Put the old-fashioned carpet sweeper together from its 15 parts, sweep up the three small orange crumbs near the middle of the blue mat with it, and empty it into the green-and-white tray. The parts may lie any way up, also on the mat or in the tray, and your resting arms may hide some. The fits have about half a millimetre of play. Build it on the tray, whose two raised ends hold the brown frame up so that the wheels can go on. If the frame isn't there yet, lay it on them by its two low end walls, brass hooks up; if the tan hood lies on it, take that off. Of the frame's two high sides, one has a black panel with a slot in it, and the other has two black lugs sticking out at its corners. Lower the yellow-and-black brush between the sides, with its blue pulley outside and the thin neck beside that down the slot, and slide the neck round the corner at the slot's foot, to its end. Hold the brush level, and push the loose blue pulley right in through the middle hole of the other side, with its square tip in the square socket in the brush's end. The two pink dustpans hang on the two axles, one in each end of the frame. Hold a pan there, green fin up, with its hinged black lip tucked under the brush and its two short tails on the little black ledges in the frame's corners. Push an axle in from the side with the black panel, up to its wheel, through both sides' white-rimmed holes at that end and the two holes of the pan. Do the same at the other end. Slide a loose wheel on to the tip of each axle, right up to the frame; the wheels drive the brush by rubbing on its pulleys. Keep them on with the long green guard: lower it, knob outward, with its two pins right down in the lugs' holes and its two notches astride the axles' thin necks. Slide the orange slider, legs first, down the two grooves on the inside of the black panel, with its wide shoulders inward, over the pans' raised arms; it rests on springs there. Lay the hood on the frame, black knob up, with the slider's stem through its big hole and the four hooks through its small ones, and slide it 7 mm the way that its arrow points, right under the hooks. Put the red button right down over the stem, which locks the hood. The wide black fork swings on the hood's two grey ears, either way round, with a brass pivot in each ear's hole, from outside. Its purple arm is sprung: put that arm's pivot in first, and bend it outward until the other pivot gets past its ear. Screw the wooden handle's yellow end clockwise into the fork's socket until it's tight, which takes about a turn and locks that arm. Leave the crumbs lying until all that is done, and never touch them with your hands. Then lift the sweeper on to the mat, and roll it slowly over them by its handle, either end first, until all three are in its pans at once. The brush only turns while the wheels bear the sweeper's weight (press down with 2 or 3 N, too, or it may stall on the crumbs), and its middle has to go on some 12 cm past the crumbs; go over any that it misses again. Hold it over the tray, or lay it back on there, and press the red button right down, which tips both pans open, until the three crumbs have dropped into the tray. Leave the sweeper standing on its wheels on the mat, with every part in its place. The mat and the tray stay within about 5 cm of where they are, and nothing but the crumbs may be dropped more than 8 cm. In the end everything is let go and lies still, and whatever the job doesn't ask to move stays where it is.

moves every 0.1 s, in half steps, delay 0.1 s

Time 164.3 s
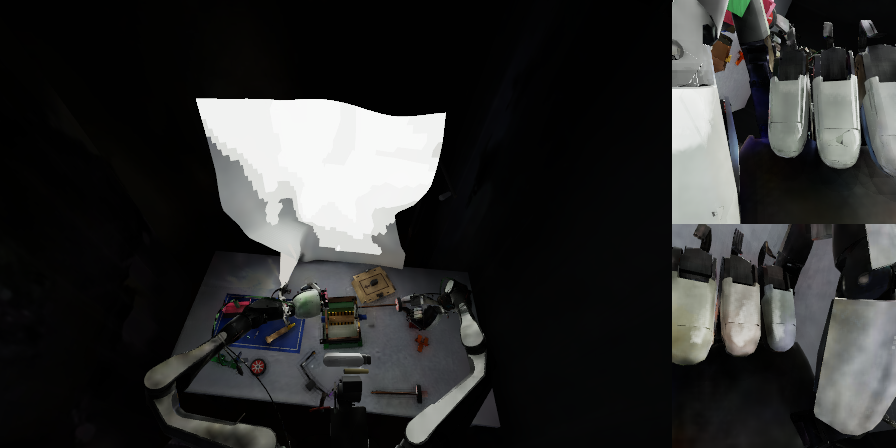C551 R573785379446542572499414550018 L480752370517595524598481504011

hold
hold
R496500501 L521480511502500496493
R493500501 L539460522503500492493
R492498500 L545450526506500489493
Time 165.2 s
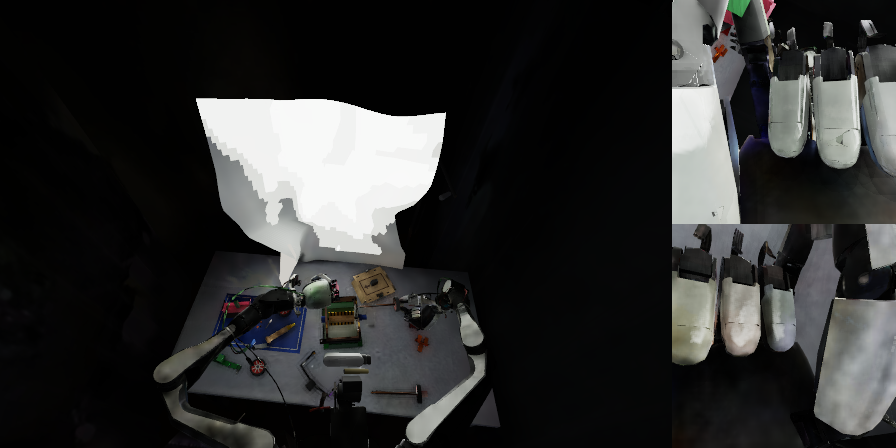C551 R570785379445543572499414551018 L493744376522595522597476504011

L563526513487500504493
L555530513488500505493
L547532504490502507493
L533534500490502507493
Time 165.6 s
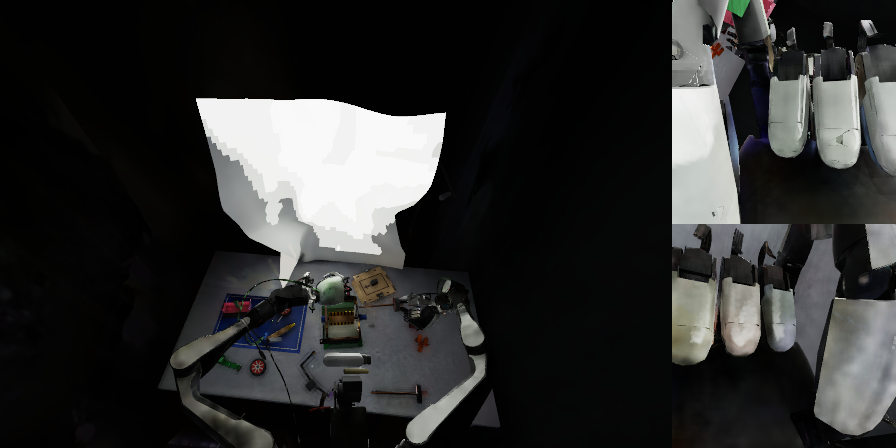C551 R570785379445543572499414551018 L502750377520597513598479507011

L523534501494500505493
L517530501493500504493
L514526498493500504493
L511518501
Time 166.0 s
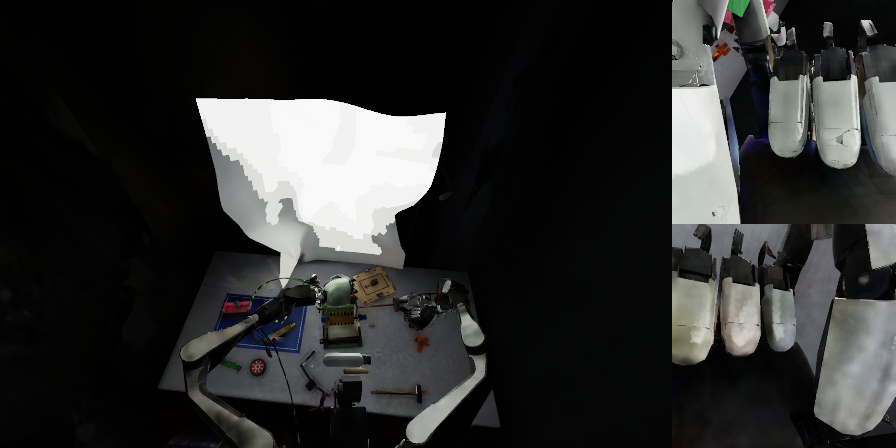C551 R570785379445543572499414551018 L505754377518598509598482507011

L508514500497500503493
L504516499
L504516502
L503518500
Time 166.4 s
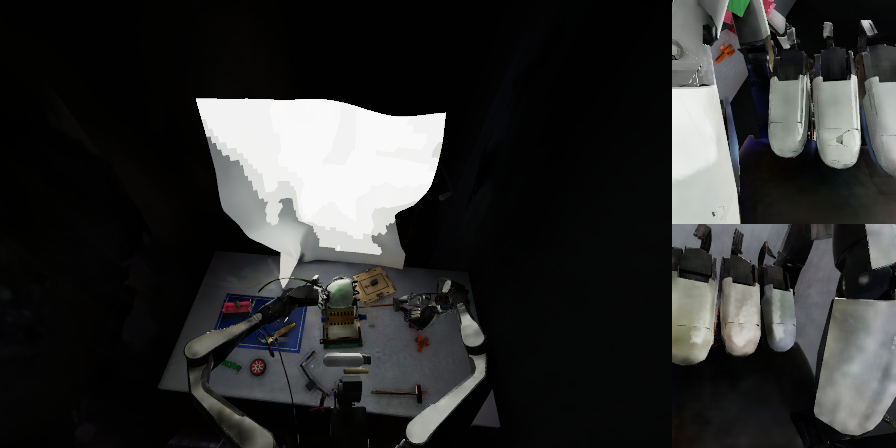C551 R570785379445543572499414551018 L507757377516598508598483507011

L503516500
L500508500
hold
hold
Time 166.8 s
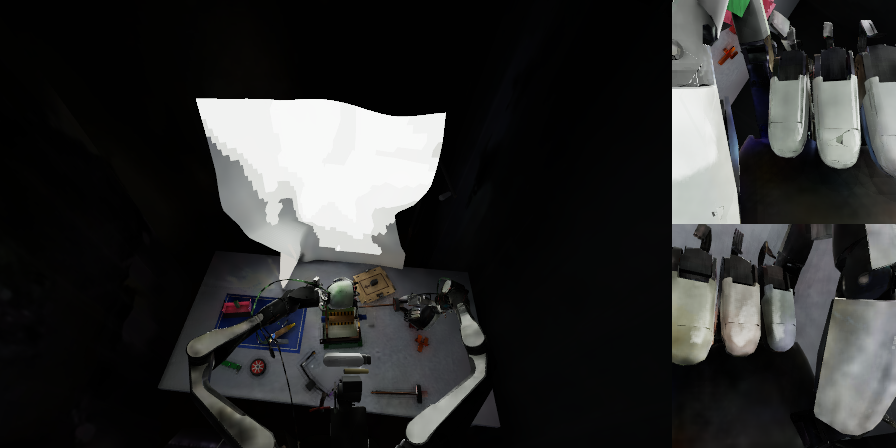C551 R570785379445543572499414551018 L507759377516598507598483507011

hold
L497510500501496501493
L493520498504494502493
L496530496
L499536493
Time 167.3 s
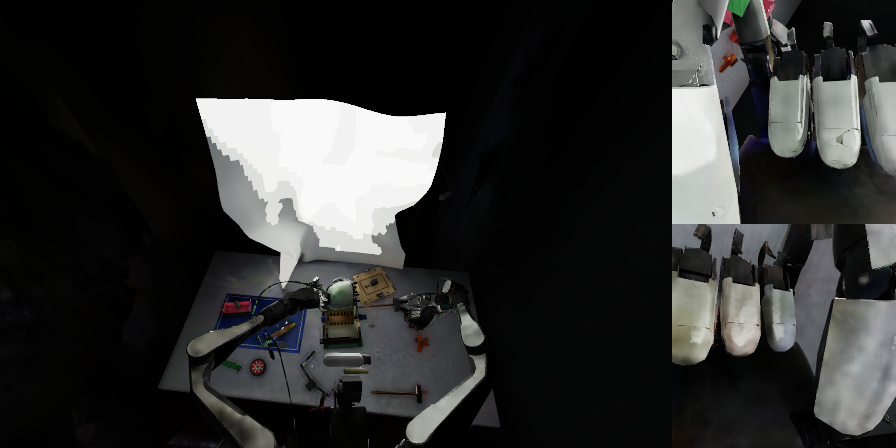C551 R570785379445543572499414551018 L507762377515598510598484509011

L494526497
L487516498
L496506498497500506493
L506504497497502511493
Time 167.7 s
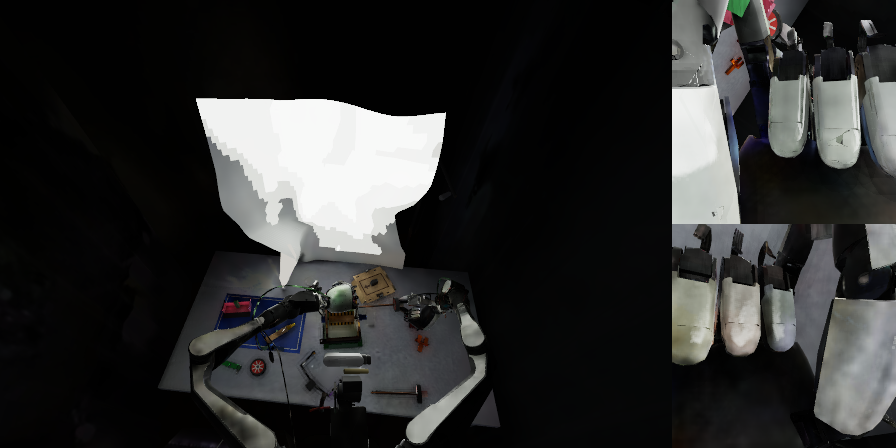C551 R570785379445543572499414551018 L506765377515599509598485510011

L510502502502502514493
L508502506503500516493
L507506507504500510493
L504510507504502507493
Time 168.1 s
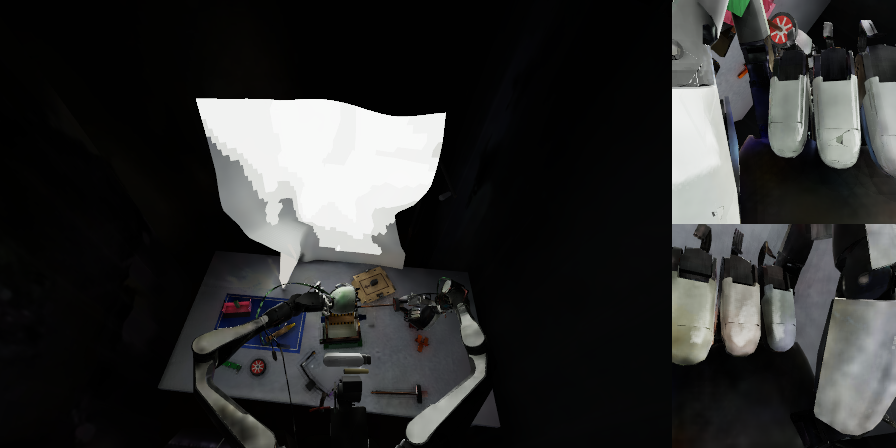C551 R570785379445543572499414551018 L507767376505600507599495509011

L501516501
L503518500501500504493
L503522494500498506493
L505522493
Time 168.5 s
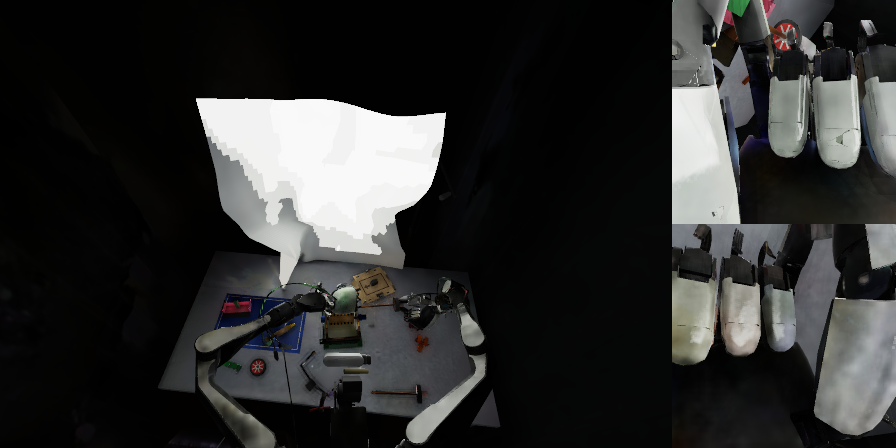C551 R570785379445543572499414551018 L507769377503600508599497510011

L505522490501502504493
L508522485
L505524487
L502524493
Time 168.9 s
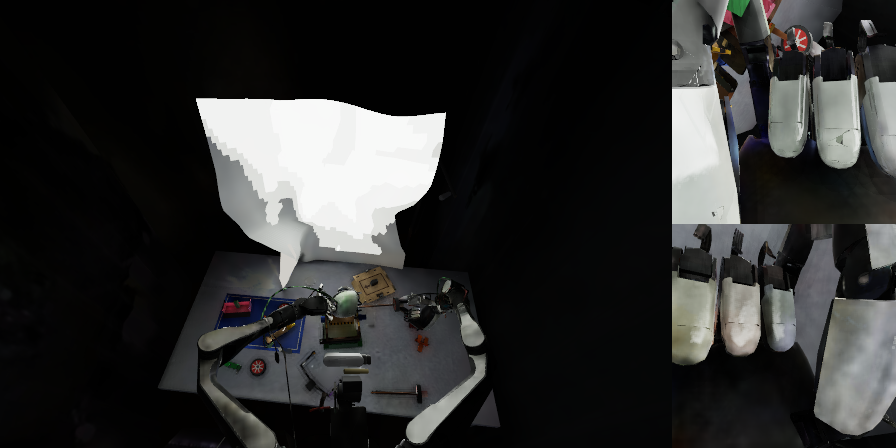C551 R570785379445543572499414551018 L508773376500600509600499509011

L500516497
L501514499
L501514501
L500516500
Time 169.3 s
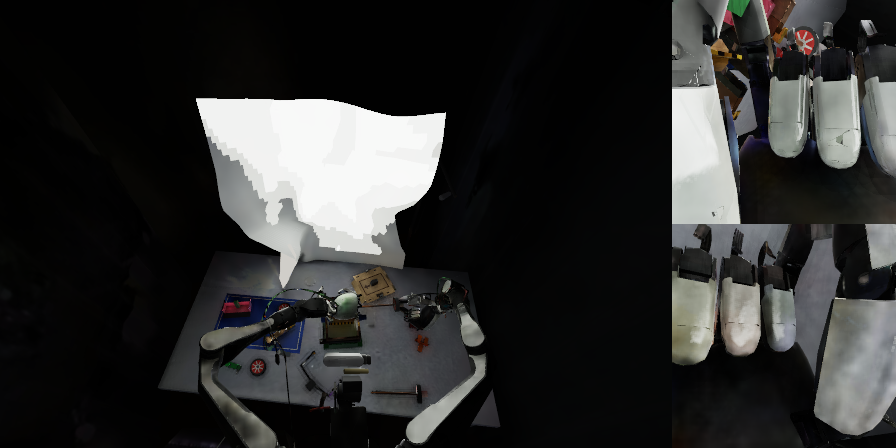C551 R570785379445543572499414551018 L508776375500600509600499509011

L501518499
L501518499
L501514499
L501508499
